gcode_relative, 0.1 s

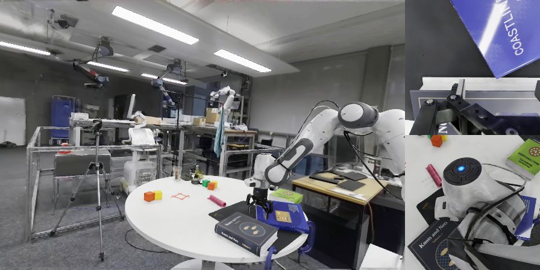R 595 4 60, 0 -1 -100, -99 -12 0, 87. Camera 68 939 549, 73 -67 -7, -67 -74 8

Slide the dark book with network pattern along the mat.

G91 G1 X0.1 Y-0.4 Z-6.6 A0.0 B0.0 C0.0 S87.6
